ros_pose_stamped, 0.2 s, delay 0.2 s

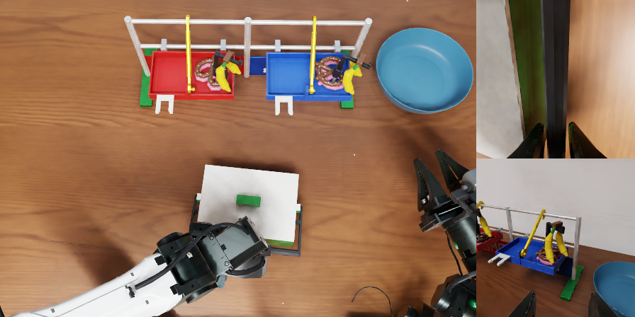R 259 -253 238, 93 37 -4, 37 -93 0, 34. L 158 84 65, 35 -4 -94, -93 9 -35, 16. Camera 28 32 901, 33 1 -94, 1 -100 -1
right_pose: {position: {x: 0.2589, y: -0.2527, z: 0.2377}, orientation: {x: -0.709, y: -0.135, z: -0.680, w: 0.129}}
right_gripper: {position: 0.0336}
left_pose: {position: {x: 0.1577, y: 0.0838, z: 0.0650}, orientation: {x: -0.659, y: 0.730, z: -0.136, w: 0.118}}
left_gripper: {position: 0.0159}

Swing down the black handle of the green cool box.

right_pose: {position: {x: 0.2589, y: -0.2527, z: 0.2375}, orientation: {x: -0.709, y: -0.135, z: -0.680, w: 0.129}}
left_pose: {position: {x: 0.1584, y: 0.0826, z: 0.0611}, orientation: {x: -0.657, y: 0.730, z: -0.141, w: 0.125}}
left_gripper: {position: 0.0158}
